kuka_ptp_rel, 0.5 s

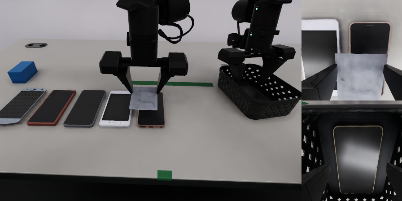R joints 9 128 83 -55 0 -2, 354 -259 45, -14 -3 -99, 22 -98 0, 79. L joints -49 122 84 -46 -4 -47, 282 32 55, 7 0 -100, -1 -100 0, 63. Camera -100 10 302, 81 1 -59, 2 -100 1

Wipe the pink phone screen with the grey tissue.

R: GRIP(79.8)
L: PTP_REL {A1 -1.48, A2 1.15, A3 0.52, A4 0.52, A5 -0.22, A6 -1.51}
L: GRIP(58.1)
